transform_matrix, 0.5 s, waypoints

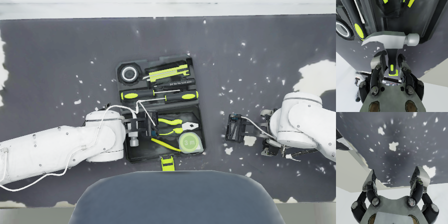R 287 -281 136, 0 0 -100, 98 -22 0, 98. L 322 131 85, 19 4 -98, -98 -4 -19, 29. Camera 183 -12 1067, 19 -1 -98, -4 -100 0
right matrix: 0.216 0.976 0.003 0.287 0.976 -0.216 0.003 -0.281 0.004 0.002 -1.000 0.136; gripper: 0.098
left matrix: 0.047 -0.981 0.188 0.322 -0.998 -0.041 0.038 0.131 -0.030 -0.190 -0.981 0.085; gripper: 0.029

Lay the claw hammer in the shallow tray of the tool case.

right matrix: 0.231 0.973 0.006 0.286 0.973 -0.231 0.002 -0.301 0.004 0.006 -1.000 0.140; gripper: 0.100
left matrix: 0.080 -0.966 0.245 0.304 -0.996 -0.070 0.051 0.062 -0.032 -0.248 -0.968 0.080; gripper: 0.000
